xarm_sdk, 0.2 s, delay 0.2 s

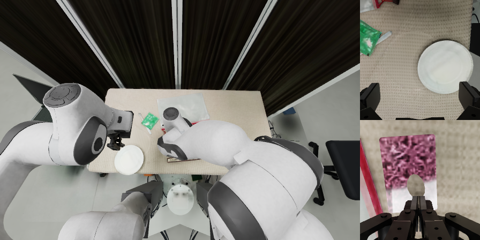R 420 58 23, 0 1 -100, -100 -2 0, 1. L 333 257 307, 0 1 -100, -100 -1 0, 85. Camera 197 10 866, 36 1 -93, 3 -100 0
right.set_servo_cartesian([420.0, 57.6, 23.3, 179.8, 0.7, -88.9])
right.set_gripper_position(13)
left.set_servo_cartesian([333.3, 256.7, 306.9, 179.7, 0.7, -89.5])
left.set_gripper_position(849)

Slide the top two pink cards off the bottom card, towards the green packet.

right.set_servo_cartesian([423.8, 57.3, 32.7, 179.8, -0.2, -88.5])
right.set_gripper_position(2)
